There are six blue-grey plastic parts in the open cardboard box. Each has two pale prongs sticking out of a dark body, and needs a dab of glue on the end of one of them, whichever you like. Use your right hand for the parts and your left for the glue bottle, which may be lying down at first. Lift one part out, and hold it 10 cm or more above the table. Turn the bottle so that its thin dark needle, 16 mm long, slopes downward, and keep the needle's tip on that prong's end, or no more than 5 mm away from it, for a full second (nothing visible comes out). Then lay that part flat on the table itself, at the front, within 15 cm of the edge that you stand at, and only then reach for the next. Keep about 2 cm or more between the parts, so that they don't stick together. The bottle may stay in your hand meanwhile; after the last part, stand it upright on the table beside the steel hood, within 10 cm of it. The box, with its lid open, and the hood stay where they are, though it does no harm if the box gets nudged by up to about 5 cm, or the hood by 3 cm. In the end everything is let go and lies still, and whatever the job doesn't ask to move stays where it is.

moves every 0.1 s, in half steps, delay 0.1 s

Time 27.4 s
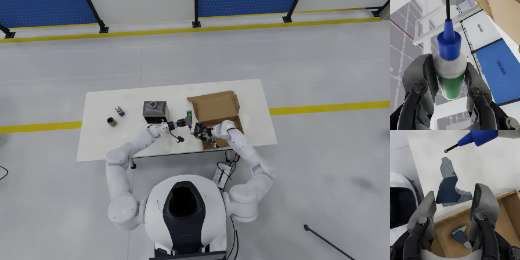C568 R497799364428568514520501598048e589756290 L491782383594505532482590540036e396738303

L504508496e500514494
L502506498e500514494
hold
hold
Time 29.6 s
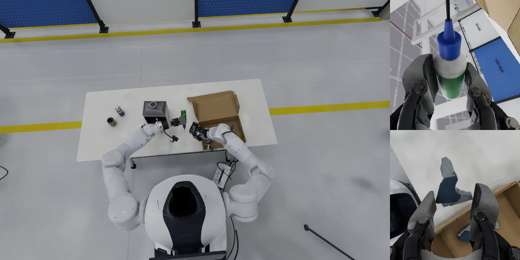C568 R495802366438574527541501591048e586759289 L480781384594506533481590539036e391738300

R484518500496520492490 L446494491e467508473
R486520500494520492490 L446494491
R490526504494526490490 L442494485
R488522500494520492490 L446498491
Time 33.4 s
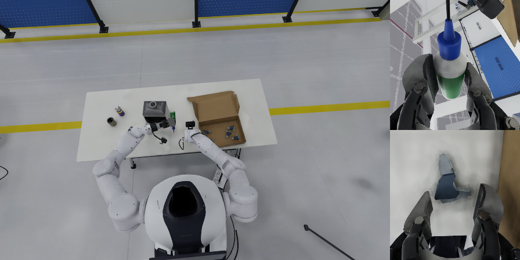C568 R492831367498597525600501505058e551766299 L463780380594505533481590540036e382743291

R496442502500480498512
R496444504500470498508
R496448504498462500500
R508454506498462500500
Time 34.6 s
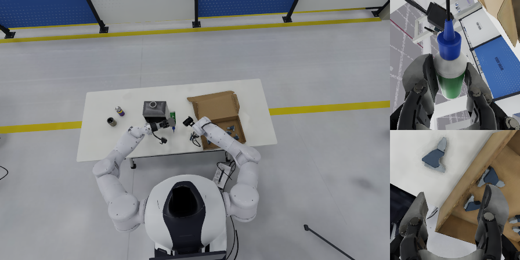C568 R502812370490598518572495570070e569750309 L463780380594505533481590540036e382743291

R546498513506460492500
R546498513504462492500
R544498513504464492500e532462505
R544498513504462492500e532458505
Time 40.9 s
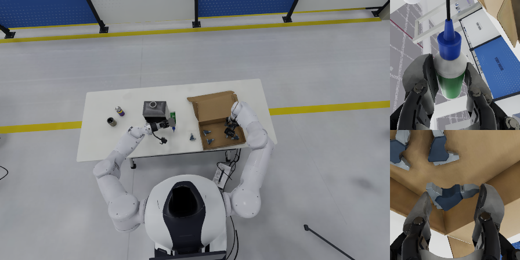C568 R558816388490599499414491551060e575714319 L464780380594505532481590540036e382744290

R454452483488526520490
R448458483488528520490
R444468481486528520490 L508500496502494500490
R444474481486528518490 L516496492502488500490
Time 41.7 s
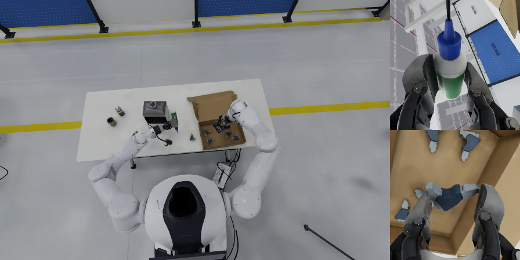C568 R536803379460591491447485583060e582711316 L468779379587505548473588538036e377745284

R456494479490514510490e500488500 L526496481502488498490e496516480
R458496481492514510490e498486500 L524500484502490500490e502518484
R452494479488522512490 L524498494504480502490
R462496479490514510490 L524494488502488500490
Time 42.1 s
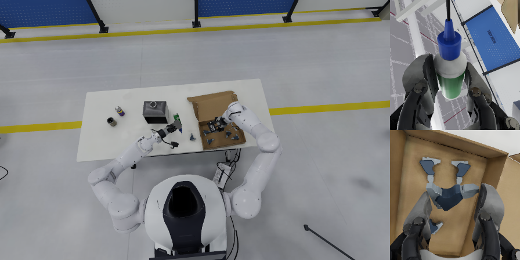C568 R524801375450586491462487592060e584711315 L473779377580505559468587536036e376747280

R458496479492512512490 L526496487502488498490
R442494477488520516490e498490502 L524502494504480500490
R454496479490514512490e492484504 L526502487502488500490
R464500479492510508490 L524502490502488500490
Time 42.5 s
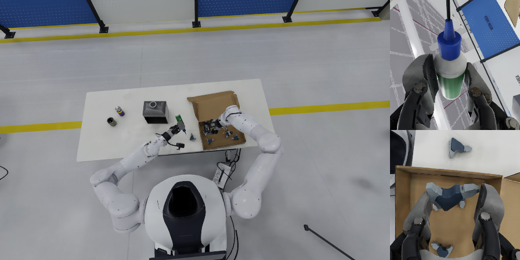C568 R513800371440579491475491596060e585711314 L477778375573504568464587534036e378750279

R458500481490514512490 L520502496504484500490
R454498477490514514490 L530502487502488500490e516508510
R476500486494508508490 L516504494500492500490e506496514
R480500488496506506490e494492504 L514500496502494500490
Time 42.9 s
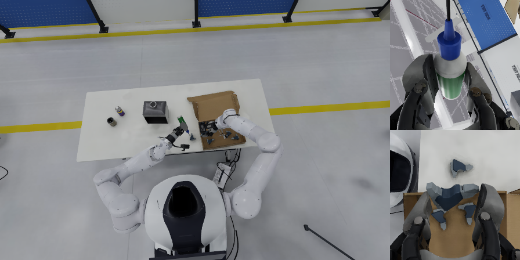C568 R505799367433574493484495599060e584710314 L481779374566503575460586532036e380753280

R476498490496508506490e492490504 L512500498502494500490
R478500486494506504490 L516502494502494500490
R484502490496506504490 L510504496
R486502494498504504490 L510504496500496500490e506494512
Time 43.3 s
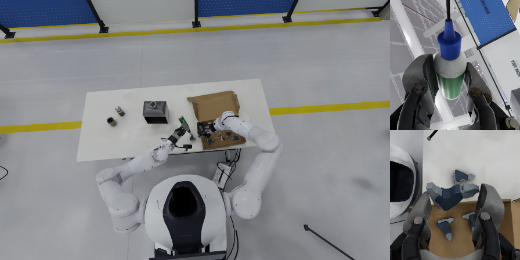C568 R501799366430571494489498599060e584709315 L483779374562502578458585531036e382753281

R488502492496504504490 L506502498e504492516
R488500494496504504490 L510500498502496502490
R486500492498504504490 L508500498
R488500494498504504490 L510500496500498500490
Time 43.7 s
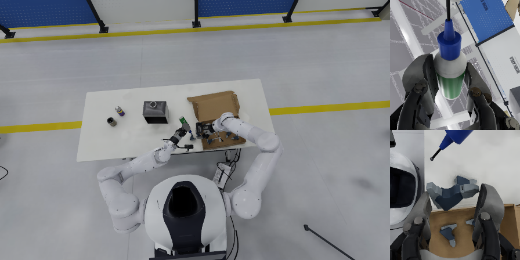C568 R498799364427568495493500600060e584710315 L484780374559502581457585530036e383753283

R494500496 L504502498
Re494494502 Le500494508
Le500492508
hold
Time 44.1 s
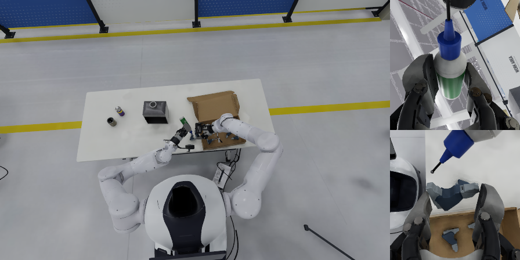C568 R497799364426567495494500600060e584710315 L485780374559502581457585529036e384753283

hold
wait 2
L504504496
L508506494
L512510492
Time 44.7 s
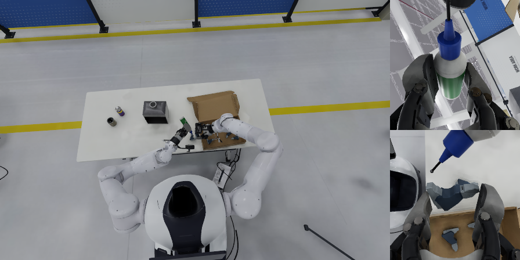C568 R497799364426567495494500600060e583710315 L485780373559502581456585529036e384753284

L510512492
L508510494
L506508496e504492514
L506508498e504490516
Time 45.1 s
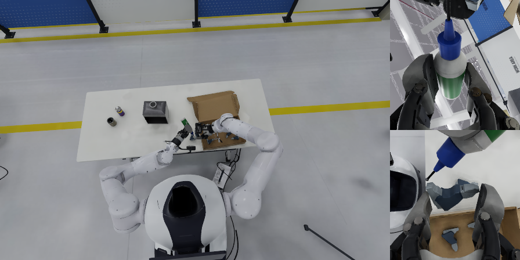C568 R497799364426567495494500600060e583709315 L487782372559502581457585529036e385754284

L506506500
L504504502
hold
hold
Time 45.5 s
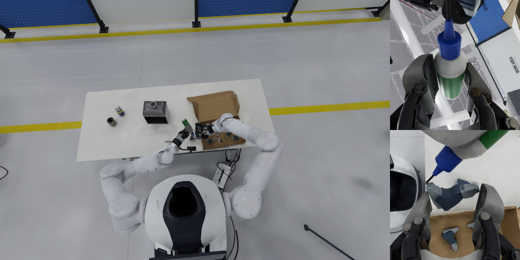C568 R497799364426567495494500600060e583709315 L488782372559502581456585529036e386753286

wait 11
L500496498
L500494496
L500496498
L500500502
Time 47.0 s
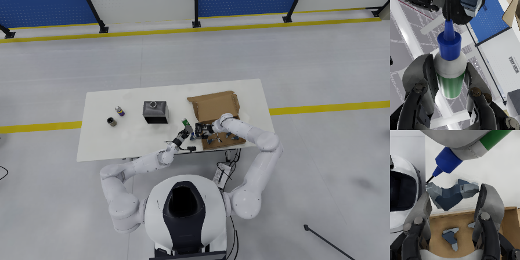C568 R497799364426567495494500600060e583709315 L488782372559502581456585529036e386752286

L502502504
L504504502
L502502502e502492510
Le500492510
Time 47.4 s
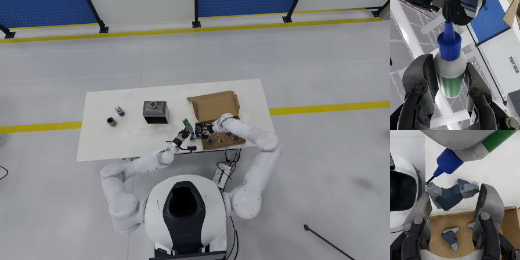C568 R497799364426567495494500600060e583709315 L488782372558502581457585529036e386753286

hold
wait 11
L500498498
L500494496
L500498498
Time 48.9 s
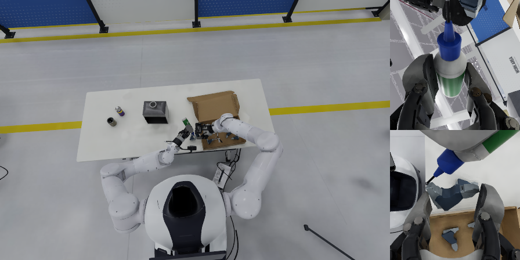C568 R497799364426567495494500600060e583709315 L488782372559502581456585529036e386752287

L500500500
L500502502
L502504502
L502504502
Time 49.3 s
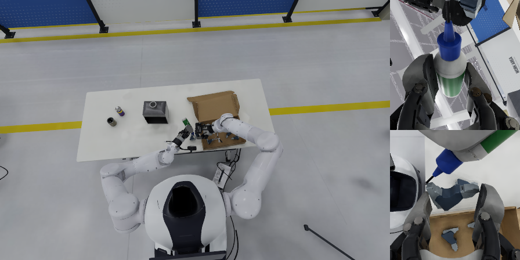C568 R497799364426567495494500600060e583709315 L488783372559502581457585529036e386752287

hold
hold
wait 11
R498504496500508494490 L488494508
R496508492500516490490 L476486516
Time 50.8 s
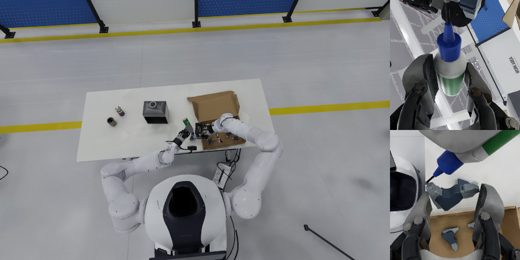C568 R497799364427568496495500600060e584709315 L488783373559502581456585529036e386751287

R496508488500518486490 L450482511
R500512486500520484490 L434480503
R502512488500520486490 L432486497
R502514486498520486490 L434484493
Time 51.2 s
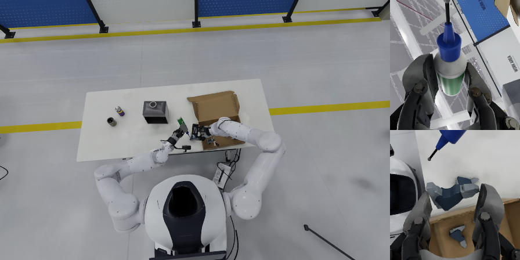C568 R495800362433574506510500600060e585706314 L478783374559503581456585529036e379748284

R504514488500520484490 L432484491
R502512488500520484490 L432486493
R500512488498520484490 L434488491
R500512488498520484490 L432490491
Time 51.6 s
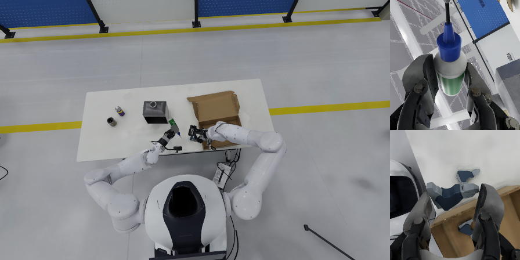C568 R495802360442580516526500597060e585704314 L464782372559503581456585529036e371743278

R500508490500518486490e494504504 L434490491
R496510482496522484490e490506506 L462492495
R491514474490530482490 L490492498
R487514470488528482490 L506490500
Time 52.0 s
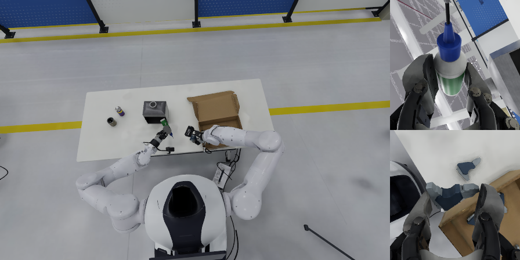C568 R494804358455586522542498591060e582704315 L453782370558503581456585529036e366739273

R492512476490528482490 L504490500
R496516484488530482490 L504490500
R498522488486530482490 L502492502
R502522496486530484490 L500494502
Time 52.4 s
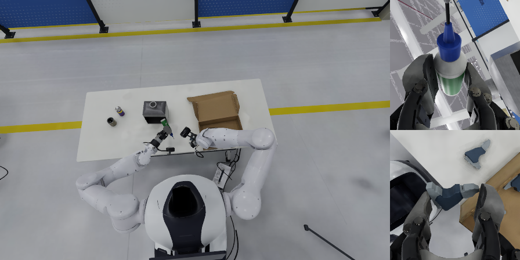C568 R492806353471593522561500580060e575705319 L454781370559503581456585529036e366739273

R502520498484530488490 L500494502
R504522502482532488490e472530511 L500496502
R504524502482532488490
R502526502482532488490
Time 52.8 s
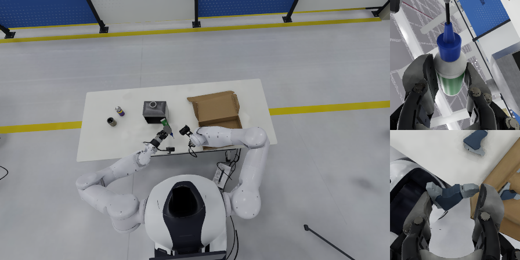C568 R492810352483597515577503564060e568709322 L454781370559502581456585529036e366739273

R504526502482532488490
R506526504482532488490
R506528504482532486490
R506528504482532486490
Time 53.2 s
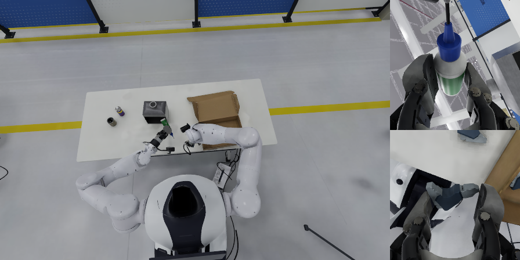C568 R492815351493600505589504545060e561714324 L454780370559502581456585529036e366739273

R506528504482532488490
R506538504486526490490
R506546502490520492490
R508532500494510494490
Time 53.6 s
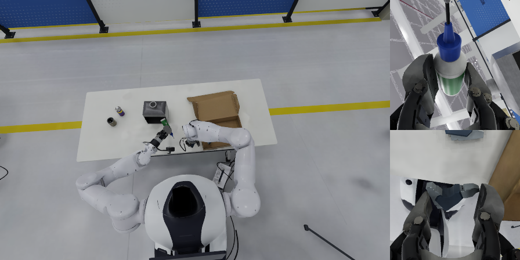C568 R492821351500600494596502526060e553719324 L454780370559502581456585529036e366739273

R508528500
R506530500
R508534498
R508528500
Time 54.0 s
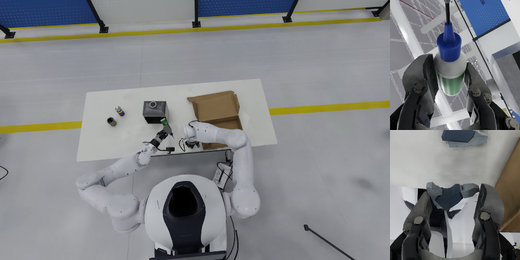C568 R492826351501600492597501524060e551723324 L454780370559502581456585529036e366739273

R508522502
R508520500
R508514500
R508514500 Le500492508
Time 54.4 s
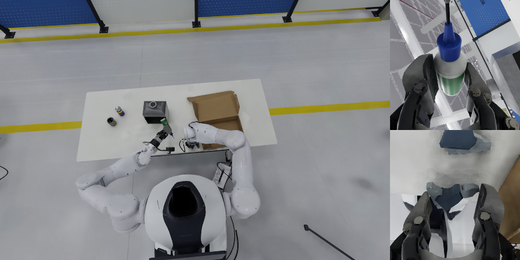C568 R492830351501600492597501524060e549725324 L454780370559502581456585529036e366739273

R508518502e490498500 Le500492508
R508520500e490498500
R512510504500500498514
R510504504500502498511
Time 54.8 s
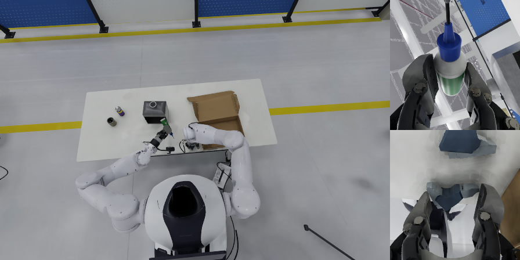C568 R492832351501600492597501524060e548725324 L453780371559502581456585529036e366738273

R508504502500502498508
R508502502
R508502502
R508502500
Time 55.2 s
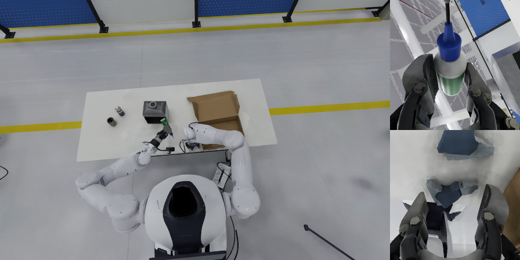C568 R492832351501600492597501524070e548725324 L454780370559502581456585529036e366738274

R506502500
R504502500
hold
hold
